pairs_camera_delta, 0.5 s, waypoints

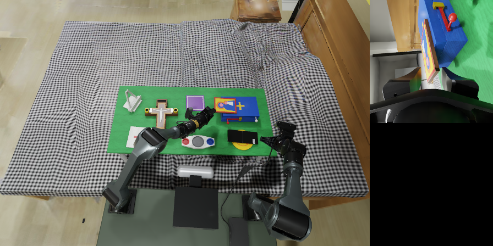R 407 86 970, 15 -3 99, -95 -29 14, 0. L 147 -54 1158, 72 -43 54, -21 61 77, 33. Camera 1347, 2 -47 -88

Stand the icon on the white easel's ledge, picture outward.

R: position x=+0 y=+0 z=+0 | L: position x=+23 y=-13 z=+20 rotation rx=-0.7 ry=-0.6 rz=+0.4 grip=-1
